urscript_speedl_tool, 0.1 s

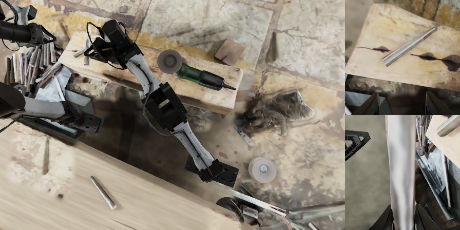R -412 736 335, -97 26 -1, 26 96 -3, 21. L -560 695 385, 26 93 26, 96 -27 -1, 44. Camera 872, -10 99 12, 99 10 0

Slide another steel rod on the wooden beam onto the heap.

speedl(in_tool([0.000, 0.000, 0.000, 0.00, 0.00, 0.00]), a=5) # right
rq_move(255) # right
speedl(in_tool([-0.007, 0.141, -0.006, -0.12, 0.02, -0.01]), a=5) # left
rq_move(141) # left
